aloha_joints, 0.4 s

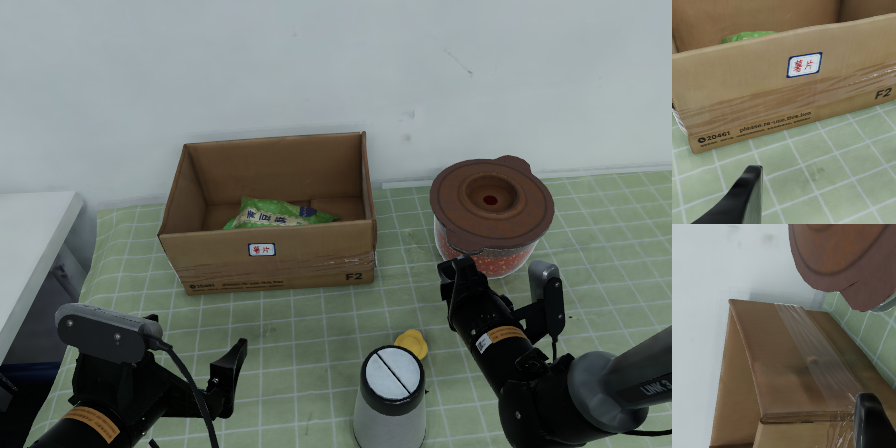R joints 45 116 -38 37 -59 69, 389 -85 130, 93 19 -33, -28 -23 -93, 19. L joints -18 63 -8 -1 -27 0, 273 210 194, 85 -28 -44, -32 -95 0, 99. Camera 17 39 636, 68 3 -73, -1 -100 -5
[-0.307, 1.103, -0.138, -0.017, -0.467, 0.005, 1.00, 0.791, 2.027, -0.655, 0.649, -1.032, 1.210, 0.20]

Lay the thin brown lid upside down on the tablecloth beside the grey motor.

[-0.307, 1.103, -0.138, -0.017, -0.467, 0.005, 1.00, 0.760, 2.139, -0.768, 0.749, -1.110, 1.372, 0.19]
